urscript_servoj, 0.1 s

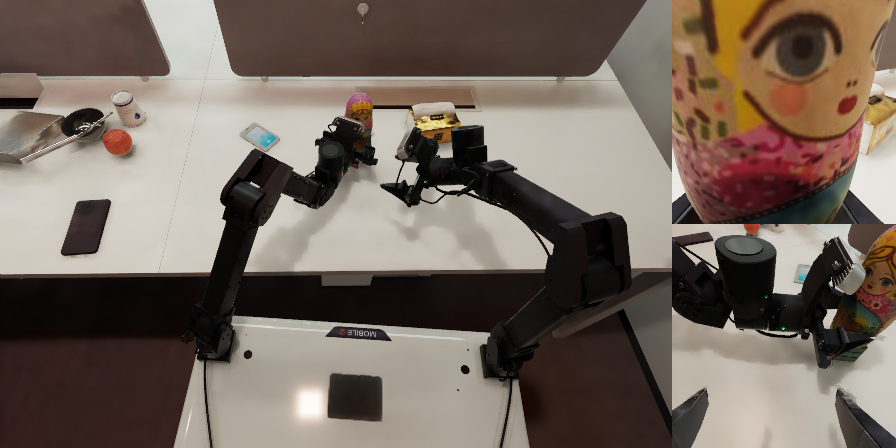R joints 18 91 63 -10 -42 -31, 374 -64 171, 33 81 -49, 93 -37 1, 87. L joints -29 130 74 54 -9 2, 551 22 98, 93 -35 -10, -35 -94 -1, 73. Camera -187 45 866, 51 2 -86, 6 -100 1
servoj([0.3138, 1.5962, 1.0922, -0.1802, -0.7270, -0.5429]) # right
rq_move(4) # right
servoj([-0.5120, 2.2734, 1.2849, 0.9339, -0.1598, 0.0283]) # left
rq_move(43) # left

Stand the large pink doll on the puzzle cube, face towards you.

rq_move(0) # right
servoj([-0.5120, 2.2734, 1.2838, 0.9351, -0.1598, 0.0281]) # left
rq_move(76) # left
